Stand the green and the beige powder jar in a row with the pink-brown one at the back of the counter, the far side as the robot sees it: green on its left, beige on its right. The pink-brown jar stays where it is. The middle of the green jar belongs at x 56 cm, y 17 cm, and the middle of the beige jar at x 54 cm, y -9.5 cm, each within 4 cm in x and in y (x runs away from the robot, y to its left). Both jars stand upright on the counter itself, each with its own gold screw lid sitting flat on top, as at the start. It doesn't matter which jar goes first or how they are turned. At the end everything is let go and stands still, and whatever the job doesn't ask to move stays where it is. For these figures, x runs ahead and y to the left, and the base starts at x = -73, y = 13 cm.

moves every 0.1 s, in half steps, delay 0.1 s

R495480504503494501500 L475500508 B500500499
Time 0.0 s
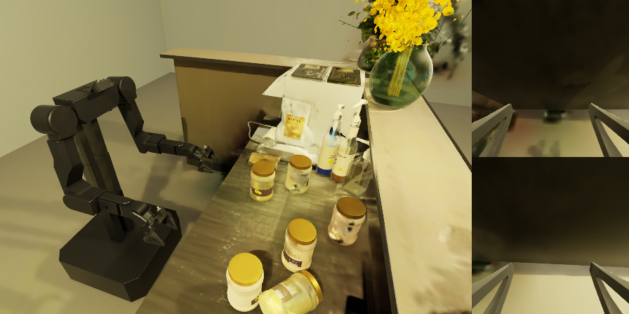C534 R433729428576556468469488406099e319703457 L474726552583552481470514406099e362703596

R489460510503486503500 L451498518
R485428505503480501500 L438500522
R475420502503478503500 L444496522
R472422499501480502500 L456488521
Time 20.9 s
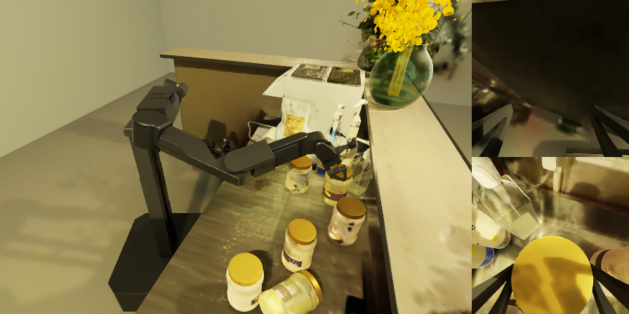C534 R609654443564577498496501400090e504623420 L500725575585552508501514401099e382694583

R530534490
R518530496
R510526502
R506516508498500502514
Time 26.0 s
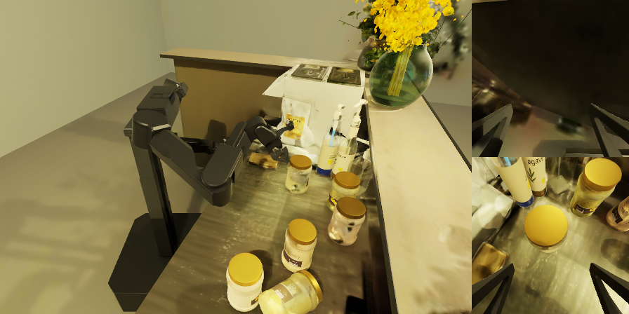C534 R553645464564576508513500401099e488622398 L500725575585552508501514401099e382694583

R492520530500494500500e512486510
R502506522498494498500
R512500516
R514506514
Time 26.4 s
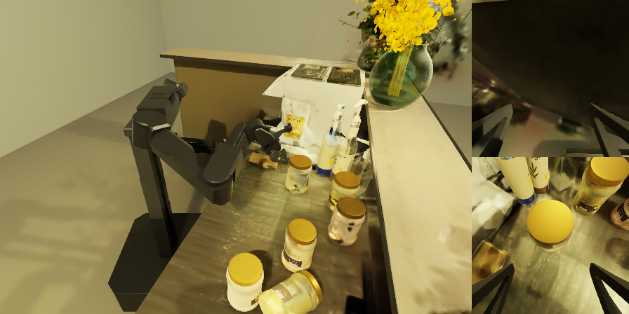C534 R553648467564576510515500401099e489620398 L500725575585552508501514401099e382694583

R518508512
R520512508
R520512506e510496512
R514514506e510496510
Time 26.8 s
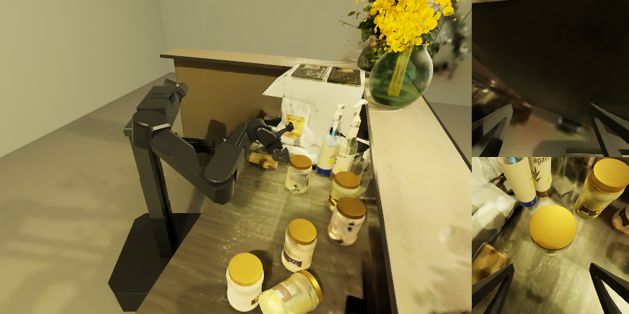C534 R555649468564576511516501401099e490621399 L500725575585552508501514401099e382694583

R510508504
R508498506
R508498506
R508498506
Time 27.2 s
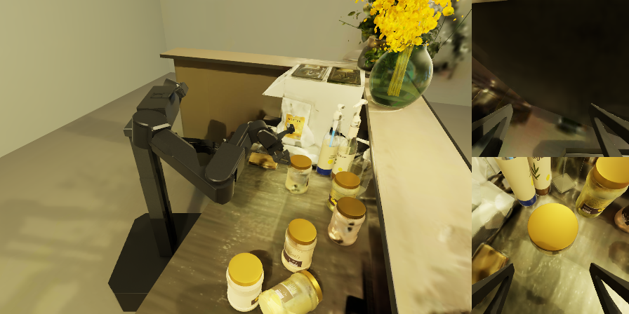C534 R556650468564576510516500401099e491620400 L500725575585552508501514401099e382694583

R508500506
R504498506
hold
hold
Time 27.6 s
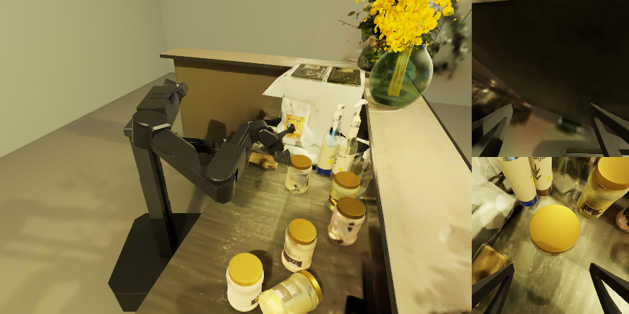C534 R557650469564576510516500401099e491620400 L500725575585552508501514401099e382694583

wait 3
R514512500
R528524500
R542538498
R542548498
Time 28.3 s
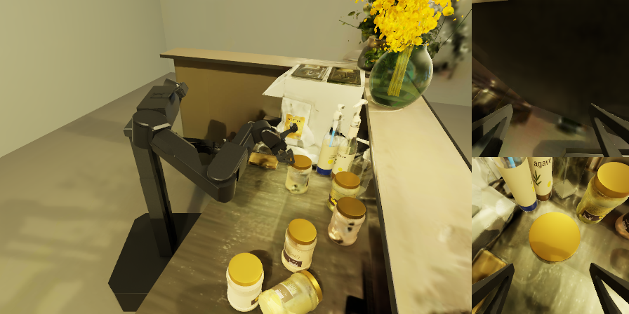C534 R562651470566574511517499401099e492621402 L500725575585552508501514401099e382694583

R530544496500504508500
R524530498500502506500
R524522502
R522522500
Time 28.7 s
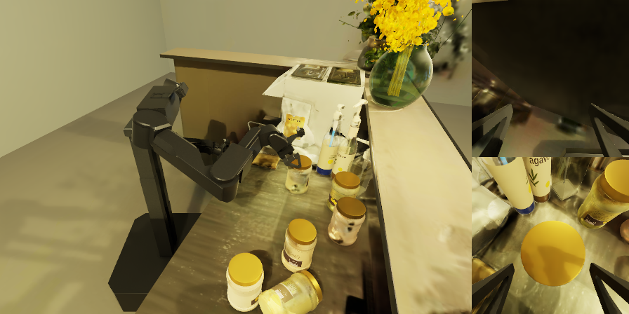C534 R569656470565575510517498401099e494623405 L500725575585552508501514401099e382694583

R516522500
R512520500
R510520502
R510518502
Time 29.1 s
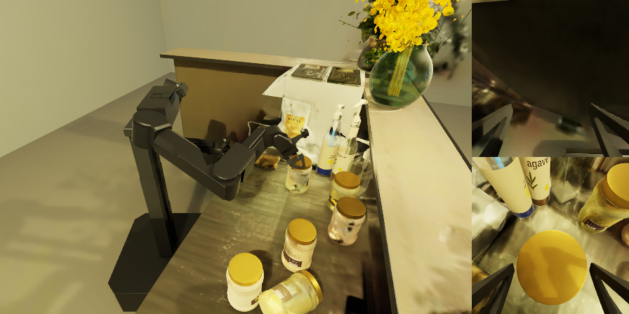C534 R572657470565575509516498401099e496624407 L500725575585552508501514401099e382694583

R510518502
R510518500
R506518500
R502516500
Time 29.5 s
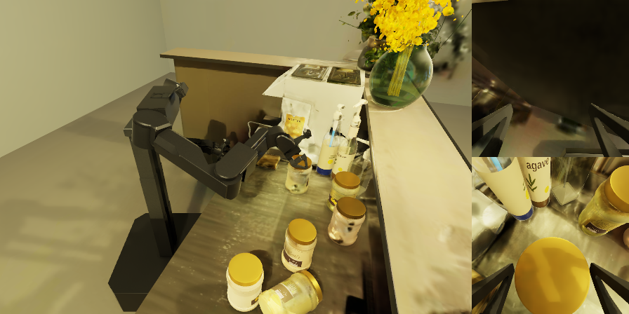C534 R575658470565575509516498401099e497624408 L500725575585552508501514401099e382694583

R498514500
R496514502
R494512502
R494512502
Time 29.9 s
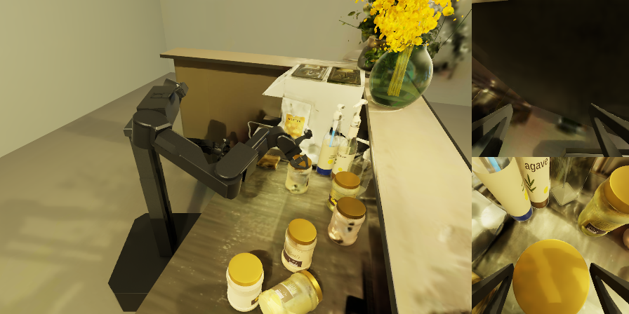C534 R575658470565576509516498401099e497624408 L500725575585552508501514401099e382694583

R496510502
R498504502
hold
hold
